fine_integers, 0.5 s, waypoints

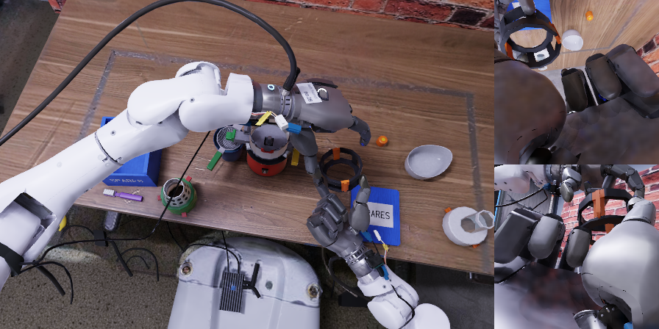R 425 -143 198, 46 16 87, -21 -94 28, 71, tips -59 -125 233, -62 -211 234, -20 -138 138, 3 -141 131, 16 -149 122. L 454 -118 232, -14 -26 -96, 72 -69 8, 93, tips -83 120 213, -86 228 212, -36 150 119, -14 155 117, 2 161 108. Camera 187 0 810, 36 6 -93, 17 -99 0
42464,-14333,19754,6473,3365,27780,7097,-5920,-12473,23344,-6187,-21098,23384,-2026,-13794,13778,293,-14108,13116,1629,-14887,12224,45420,-11779,23155,27016,11442,-3458,9295,-8276,11961,21273,-8624,22777,21176,-3643,15005,11869,-1433,15540,11689,206,16061,10843

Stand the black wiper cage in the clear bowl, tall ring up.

42464,-14330,19749,6471,3355,27780,2786,-5918,-12471,23344,-6147,-21015,23397,-2026,-13794,13778,296,-14104,13122,1629,-14887,12224,44975,-12478,20686,27025,11404,-3478,9499,-8273,11979,21277,-8613,22754,21183,-3643,15005,11869,-1433,15540,11689,206,16059,10845
